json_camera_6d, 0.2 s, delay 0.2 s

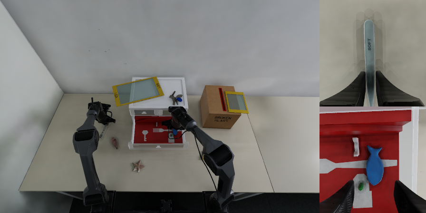R 93 125 1003, 1 40 92, 100 5 -3, 46. L -365 113 1153, 0 50 86, 98 18 -10, 11. Camera 1055, 2 -57 -82
{"right": {"position": [0.093, 0.125, 1.003], "rotation": [0.056, -0.914, 0.401, 0.998, 0.046, -0.035], "gripper": 0.046}, "left": {"position": [-0.365, 0.113, 1.153], "rotation": [0.208, -0.845, 0.493, 0.978, 0.180, -0.103], "gripper": 0.011}}

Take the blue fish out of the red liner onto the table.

{"right": {"position": [0.095, 0.141, 1.033], "rotation": [0.067, -0.907, 0.415, 0.997, 0.047, -0.059], "gripper": 0.045}, "left": {"position": [-0.365, 0.113, 1.153], "rotation": [0.208, -0.845, 0.492, 0.978, 0.180, -0.103], "gripper": 0.000}}
